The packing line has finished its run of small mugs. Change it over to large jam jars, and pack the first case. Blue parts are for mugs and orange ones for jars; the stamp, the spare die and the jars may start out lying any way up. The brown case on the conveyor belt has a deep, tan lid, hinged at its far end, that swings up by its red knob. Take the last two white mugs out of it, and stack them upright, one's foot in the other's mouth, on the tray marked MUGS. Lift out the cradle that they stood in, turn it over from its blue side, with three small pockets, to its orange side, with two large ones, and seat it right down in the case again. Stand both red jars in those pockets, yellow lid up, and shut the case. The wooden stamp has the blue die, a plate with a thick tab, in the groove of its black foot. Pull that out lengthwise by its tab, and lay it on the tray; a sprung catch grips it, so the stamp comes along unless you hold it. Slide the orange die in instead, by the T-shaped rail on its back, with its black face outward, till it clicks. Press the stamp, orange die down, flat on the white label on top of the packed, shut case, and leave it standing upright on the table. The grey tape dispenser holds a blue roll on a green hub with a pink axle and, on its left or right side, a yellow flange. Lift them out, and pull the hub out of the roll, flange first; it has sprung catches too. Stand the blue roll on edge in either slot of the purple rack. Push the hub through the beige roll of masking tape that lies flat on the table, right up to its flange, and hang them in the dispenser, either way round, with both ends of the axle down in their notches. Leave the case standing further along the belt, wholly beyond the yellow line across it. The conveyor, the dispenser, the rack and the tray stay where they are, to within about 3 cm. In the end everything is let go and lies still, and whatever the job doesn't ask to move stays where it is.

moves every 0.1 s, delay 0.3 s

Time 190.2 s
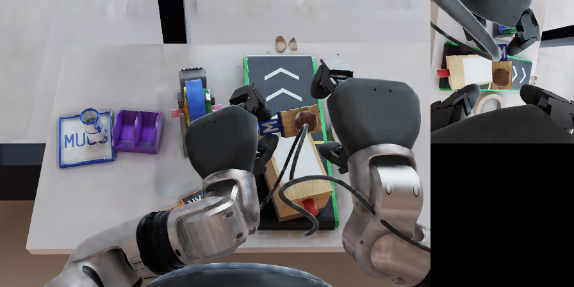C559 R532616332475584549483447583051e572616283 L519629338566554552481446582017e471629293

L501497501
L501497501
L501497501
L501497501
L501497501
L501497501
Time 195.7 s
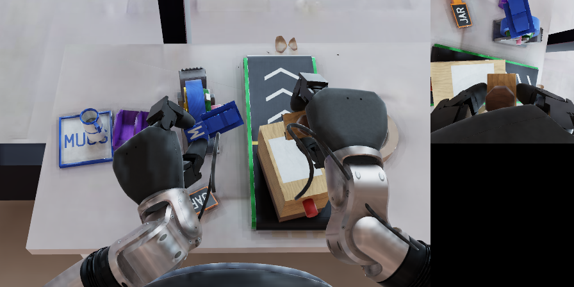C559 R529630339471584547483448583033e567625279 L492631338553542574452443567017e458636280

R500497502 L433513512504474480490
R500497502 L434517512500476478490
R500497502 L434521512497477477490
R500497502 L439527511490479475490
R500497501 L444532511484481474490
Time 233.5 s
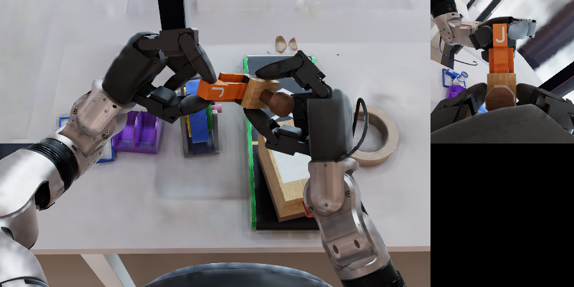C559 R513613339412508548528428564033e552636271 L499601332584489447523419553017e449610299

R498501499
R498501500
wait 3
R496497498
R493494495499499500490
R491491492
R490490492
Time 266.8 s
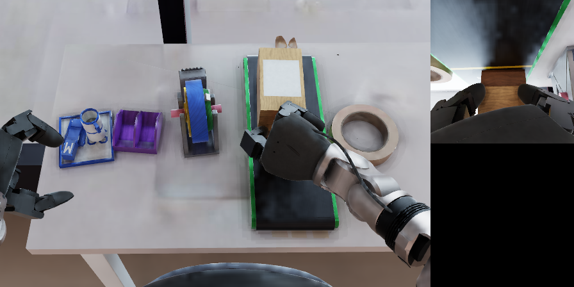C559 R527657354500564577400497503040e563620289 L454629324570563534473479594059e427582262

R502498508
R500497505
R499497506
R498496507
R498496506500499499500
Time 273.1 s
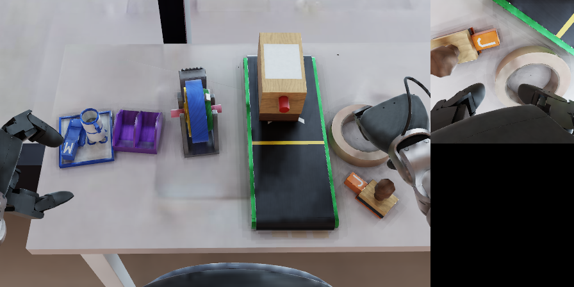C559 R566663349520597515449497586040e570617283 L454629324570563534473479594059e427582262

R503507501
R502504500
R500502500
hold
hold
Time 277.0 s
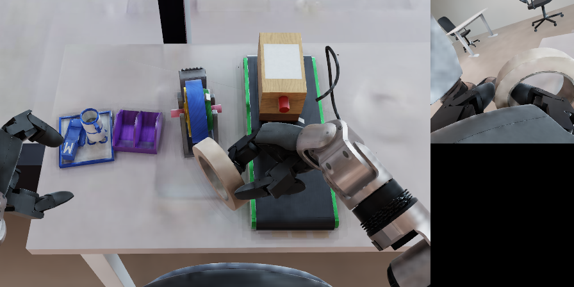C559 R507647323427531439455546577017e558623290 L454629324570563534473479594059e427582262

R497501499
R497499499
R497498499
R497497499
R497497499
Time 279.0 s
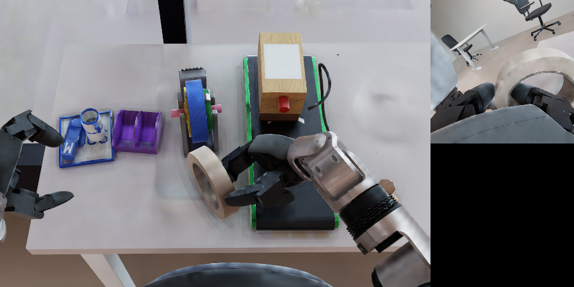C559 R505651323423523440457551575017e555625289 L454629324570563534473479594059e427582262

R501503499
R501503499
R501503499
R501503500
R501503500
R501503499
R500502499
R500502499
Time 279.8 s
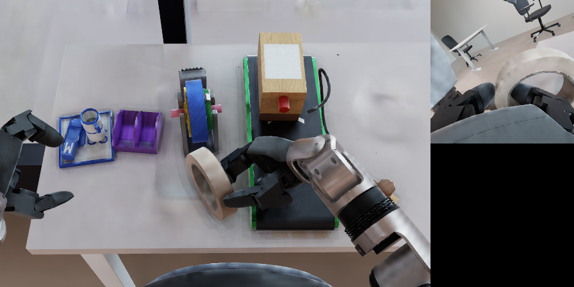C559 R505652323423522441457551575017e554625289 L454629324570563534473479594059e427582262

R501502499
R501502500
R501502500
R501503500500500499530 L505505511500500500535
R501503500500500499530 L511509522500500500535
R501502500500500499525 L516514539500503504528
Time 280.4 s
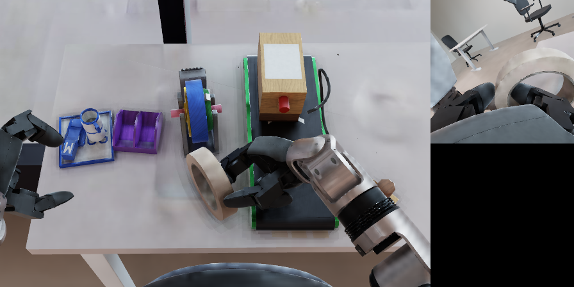C559 R505652323423522441457551575017e554625289 L454629324570563534473479594059e427583264

R501503499500500499516 L518517548499505508517
R501503499500500499511 L521519553498510515511
R501503499500500498509 L520518555498512519508
R505499506500500498507 L523517554497512522507
R510497512500500498506 L524517553495511523506
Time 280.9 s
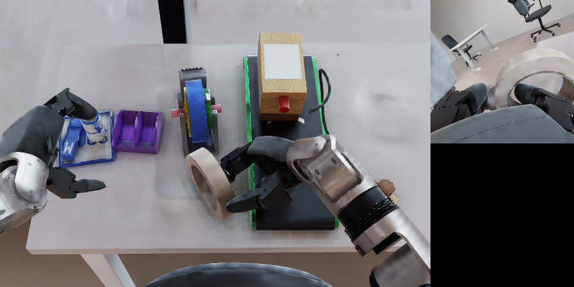C559 R505652323423522440457550575035e555625289 L464635337572564527481481596086e428594277

R521491518500503504505 L526511549493504522505
R529486521500507509505 L533507545491500519505
R543473514500512518505 L526500530489488512500
R552465505499515524505 L526494516488482506500
R556460496500516527505 L519495503492483502500
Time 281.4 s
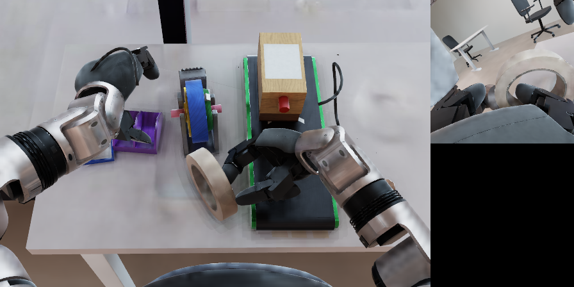C559 R509650326422521441457549575038e556624290 L482643358555583509504487599089e445602299

R551456492501514527505 L520498496495489499500
R545460492500512522500 L511501497499494500500
R539464495500510518500 L510502500
R528474500498506512500 L505500502
R522482503497504508500 L503497502
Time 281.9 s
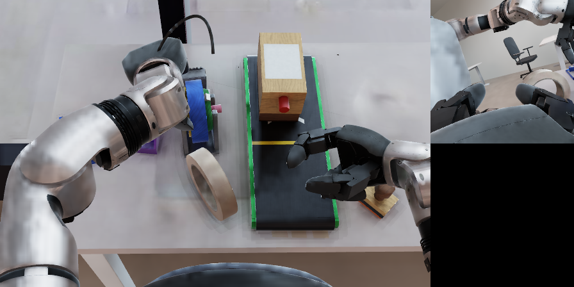C559 R531636326409491460460536584038e567624280 L493644362548588506487501599090e464602307

R513491504497503504500 L502495502
R508496502 L502495502
R504499501 L502496502
R503500501 L503496502
R503500501 L502496502
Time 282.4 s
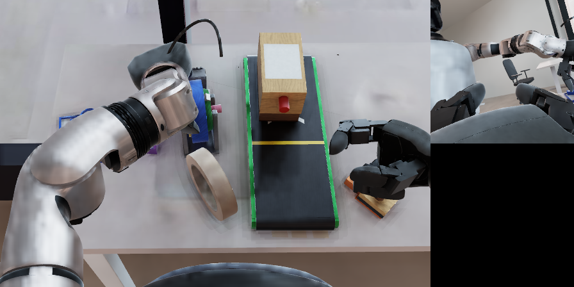C559 R541627325409476467461531587039e571622276 L494645362547588506485501599090e466603307

R503500501 L503496502
R502500500 L503495502
R502500500 L502495502
R502500501 L503495501
R503500501 L503495502
R503501501 L502495502
R503500501 L502495502
R502500500 L503495502
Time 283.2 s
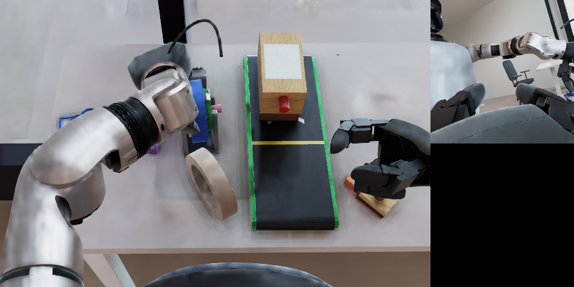C559 R541627325409476467461531587039e571622276 L494645362547588506485501599090e466603307

R502500500 L502495502
R502500501 L502495502
R503501501 L503495502
R503501501 L503495502
R503500501 L502495502
R502500500 L503495502
R502500500 L503495502
R502500500 L506500502
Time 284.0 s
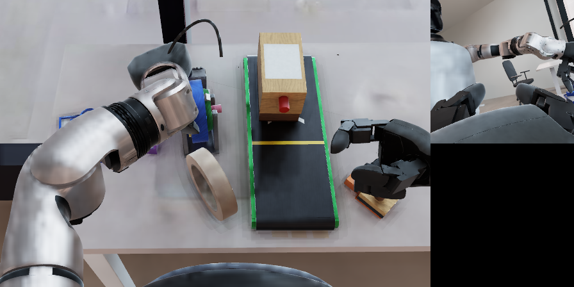C559 R541627325409475467461531587039e571622276 L494645362547588506485501599090e466603307

R503501501 L511505503503502501500
R503501501 L512509503503502501500
R502501501 L511509504503502501500
L508506504
L508504502
L505501501
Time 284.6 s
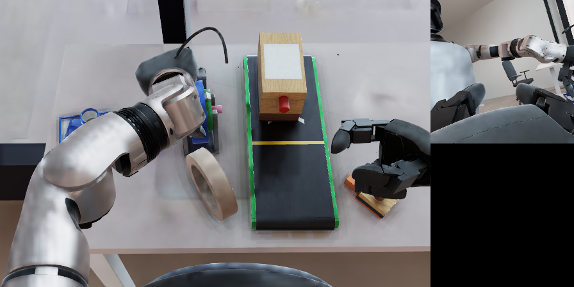C559 R541627325409476468461531587039e572621276 L496648362548588507484500599090e468605307

L504500500
L504499500
L504499500
L504499500
L504499500
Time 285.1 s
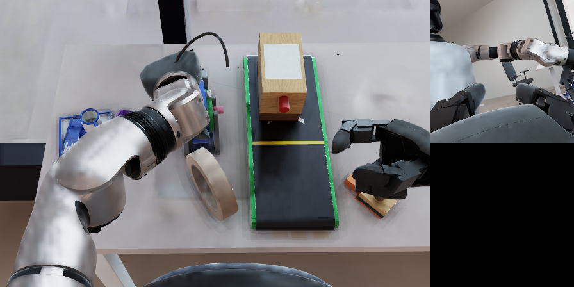C559 R542627325408476468461531587039e572621276 L498650363548587508484500599091e471606306

L504499500
L504499500
L503499500
L502498501
L502498501
L502498500
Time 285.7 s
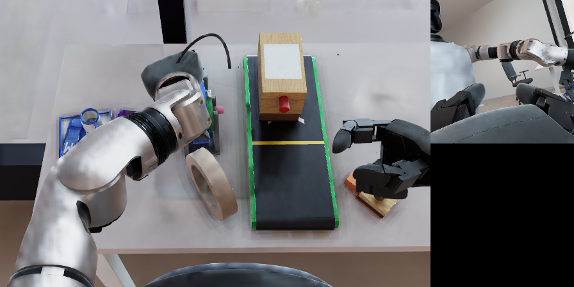C559 R542627325408476468462532587039e572621276 L498650363547588508485499599091e471606306

L502498500
L502498500
L502499501
L502498501
L501498501
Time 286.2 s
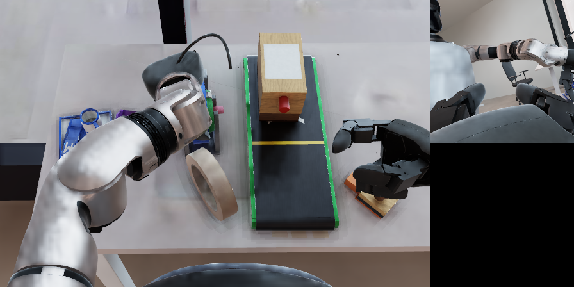C559 R542627325408476468462532587039e572621276 L498650363547588508486499599091e471606306

L501498500
L501498500
L501498501500500500460
L501498501500500500460
L501498501500500500460
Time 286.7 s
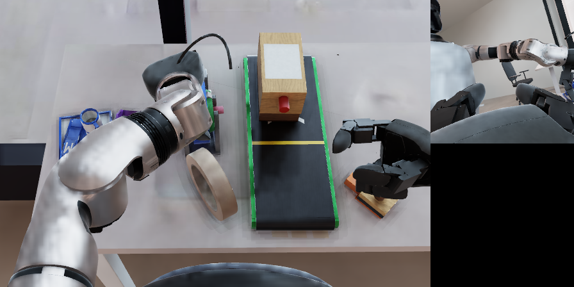C559 R542627325408476468462532587039e572621276 L498650363547588508486499599092e471606306

L501498501501500500460
L501498501501500500460
L501498501
L501498501
L501498501
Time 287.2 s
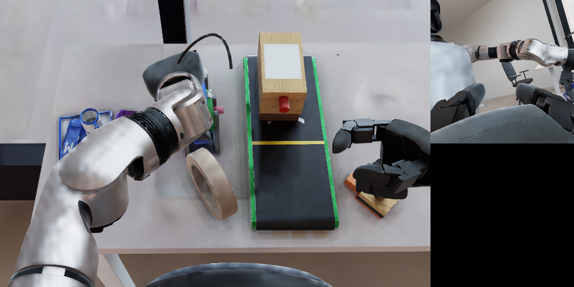C559 R542627325408476468462532587039e572621276 L498650363547588508486499599091e471606306

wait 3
R500500500500500500493 L500495500
R500500500500500500493 L501491500
L500488500
L500486501
L500482501
L501478501
L501476500
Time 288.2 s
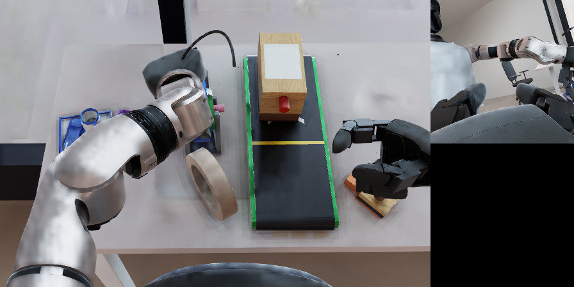C559 R542627325408476468462532587036e572621276 L498648363546588508486498599091e471605307

L500477500
L499477500500499497490
L500476499501499495490
L501476497502499491490
L502476497503498488490
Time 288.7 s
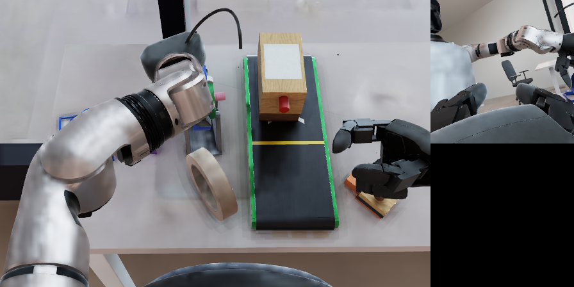C559 R542627325408476468462532587036e572621276 L499640363547588508487498599091e468600308

L505471494504498479490
L505468490505497472490
L508464486507497466490
L513462484508497463490
L515462482508497461490
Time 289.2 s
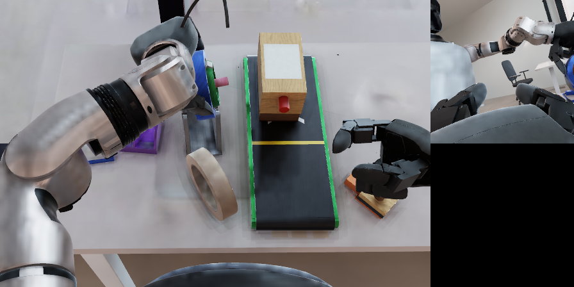C559 R542627325408476468462532587036e572621276 L499630361561578512484498599091e462599307

L513463482507496460490e488537483
R488500505501500505500 L513463480507495459490e496541482
R477500511501500510500 L510466480507494460490
R463499520501503513500 L509469479505492462490
R455499525499506512500 L512472477504493463490
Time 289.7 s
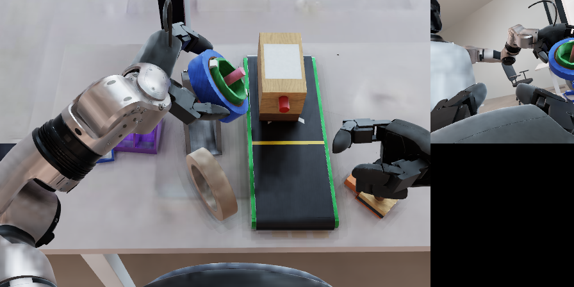C559 R541627326408475468461531587036e571622277 L503620353591536520478504597091e452610300

R457497524498508510500 L510480478501492469490
R462497519497508508500 L508486480499491475490
R473497512497506505500 L506490484498492483490
R480495507498505504500 L504494488498493489490
R489495503500503503500 L502497493499496494490
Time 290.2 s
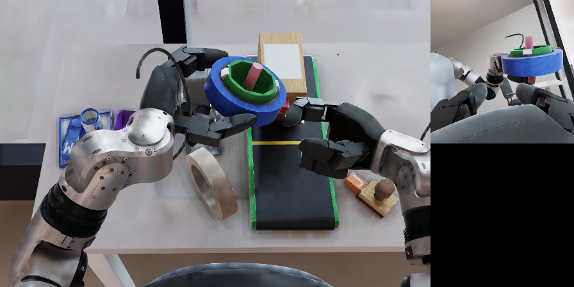C559 R525627335412460474463525589036e561627283 L507612344594486533470516594091e456627291

R493496501 L502499495499499497490
R497498500 L501499497
R498499499 L502500496
R498499499 L502499496
R498499499 L502499496
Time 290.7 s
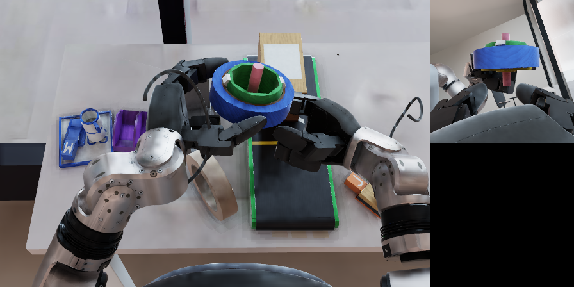C559 R519626338412456481467525591036e557628284 L507610341588476542463522590091e460632288

R498498499 L502499497
R498499499 L502499497
R498499499 L502500497
R498499499 L502500497
R498498499 L502500497
R498498499 L502500497
R498499499 L502500497
R498499499 L502499497
R498499499 L502500498
R499499499
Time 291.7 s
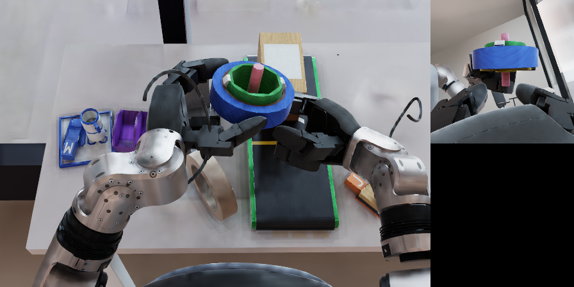C559 R519626338412456481468525591036e557629284 L507610340588476542463523590091e460632287

R498499499
R499499499
hold
hold
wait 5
R492496498501499500500
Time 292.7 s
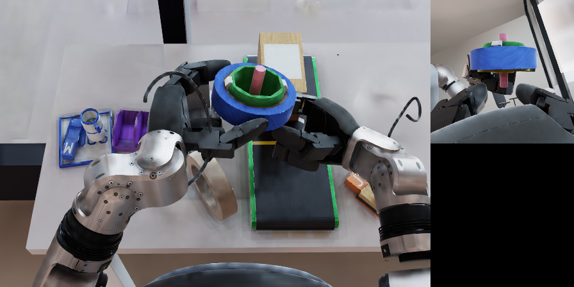C559 R519625338413455481467525591036e556629284 L508610340588476541464523591091e460632287

R484492496
R481491495
R482492495
R487495497
R491497497
R495499499
R497500499
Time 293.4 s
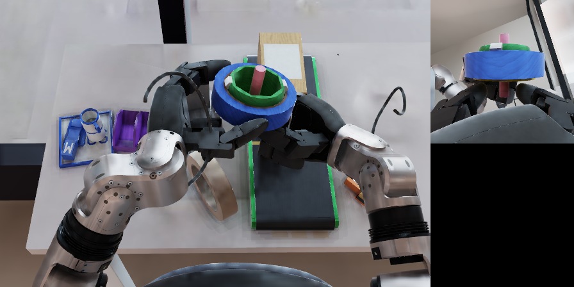C559 R513622337413455479466523591036e554630284 L508610340588476541464523591091e460632287

R498501499
hold
hold
R499502500
R499502500
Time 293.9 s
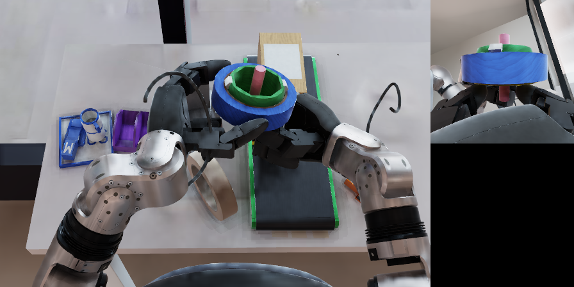C559 R511621336413455479467523591036e554630284 L508610340588476541464523591091e460632287

hold
hold
hold
hold
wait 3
R500500500501500500466
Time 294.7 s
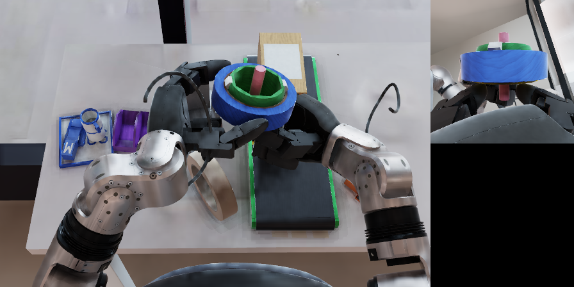C559 R511621336413456479466524591036e554630284 L508610340588476541464523591091e460632287

R500500500501499500466
R500500500501500500477
R500500500500500500493
R500500500500500499493
R500500501500500499493
hold
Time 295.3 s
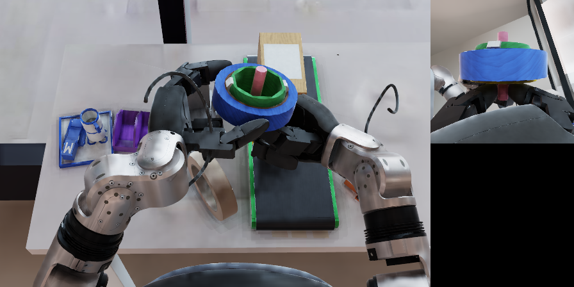C559 R511622336413455479466523591011e553630284 L508610340588475540465523591091e460632287

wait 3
R498501499501500499493
R496501497502500500493
R495505496
R496509495
R496510495
R497511495
R497509495 L500498500
R498504496
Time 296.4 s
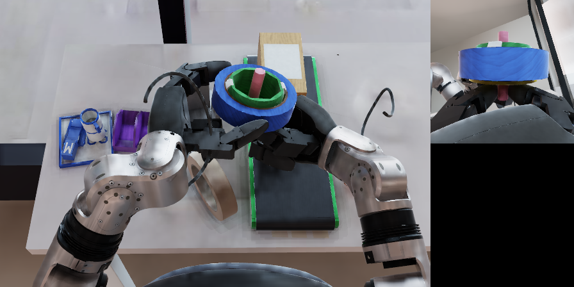C559 R510622336413455479467521592011e553631283 L508610340588476541464523591091e460632287

R499501498
R499501498
R499501498
R499501498
R499501498
R499501498
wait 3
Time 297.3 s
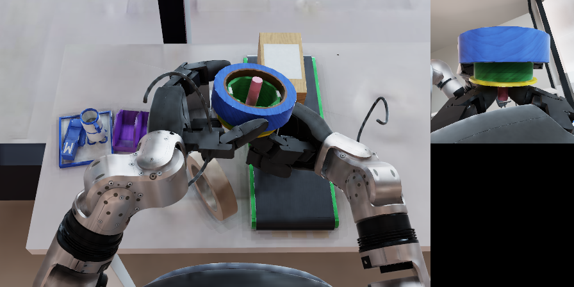C559 R509625335413456478466522591010e552632282 L508610340588476541464523590091e460632287

hold
R498508497501500499493
R497517495502500497493
R497524494
R497528494
R500529491496501497493 L499497501
R504528489494502495493 L499493502502499497490
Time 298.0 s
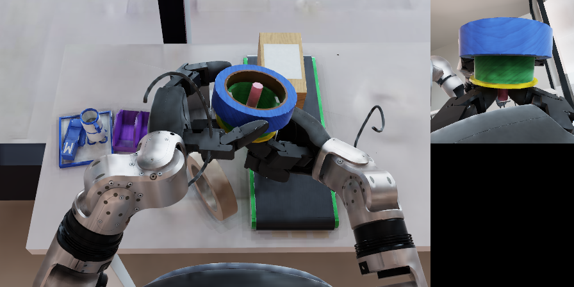C559 R509627334413456477466519592010e552633281 L508610340589477540465523591091e460632287

R515524481492504492493 L498490502503498497490
R523521475491506490493 L496488504504497496490
R533517469490506490493 L494486506505496496490
R539514466489505490493 L488484511506492497490
R552507469492506488493 L485487513506490499490
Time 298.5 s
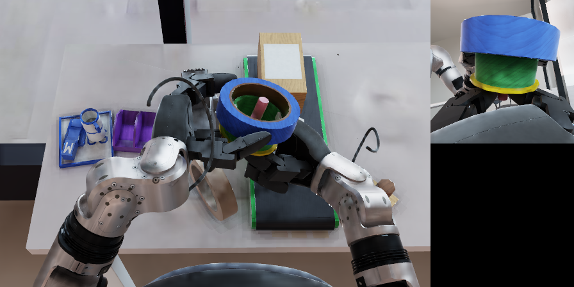C559 R510631331411458480471515595011e553634276 L510614337591480536470527591091e460632287

R556484476502507489500 L502505498499501504490
R560476488506503486500 L502506498499501503490
R500500500500500500500 L500500500500500500490
R500500500500500500500
R498504497
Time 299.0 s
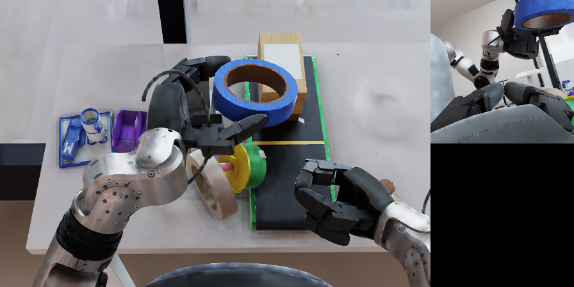C559 R529635316404474489481530594000e564633259 L507608340587473541465523591090e460632287

R515501497500502494500 L500504500
R505499501 L500505499
R505501502 L500504499
R505501502 L500504500
R505501502 L500505500
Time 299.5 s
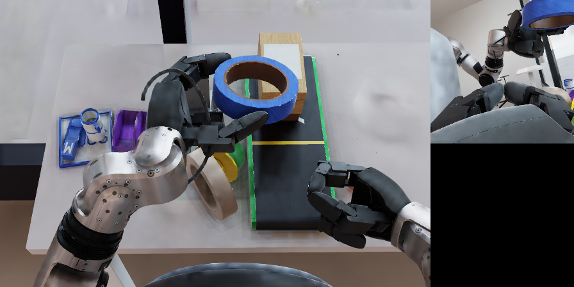C559 R530634315404476487480529594000e567631258 L507607340586470541465523591090e460632288

R505501502 L500505500
R505501502 L493505504500500509490
R505501502 L486505508501500516490
R505501502 L476513515501500526490
R504501502 L470522518501501531490
R503501501 L466531521500502536490
R502501501 L465534521500503537490
R502501500 L465535521500503538490
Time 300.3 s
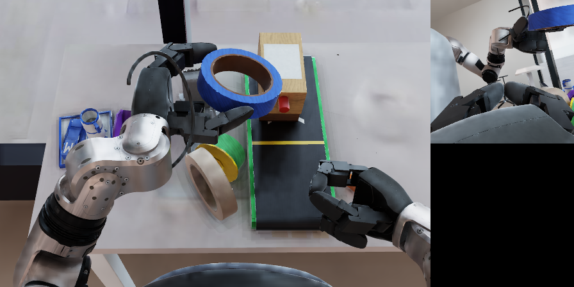C559 R531633315404476488481528594000e567631258 L502608344591486539462512592090e455627291

R502501500 L464536520501503538490
L467536519501505537490
L467535518501505538490
L469535516501506537490
L471535513501506536490
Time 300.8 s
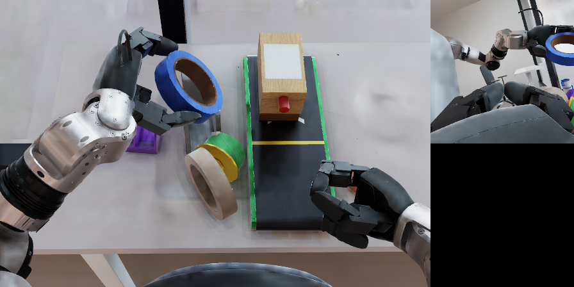C559 R531634315404476489482529594000e567631258 L490620352588534532470488595090e443615293

L473533511502507534490
L476531509502506532490
L480526508503505526490
L483523506503504522490
L486516505503502516490
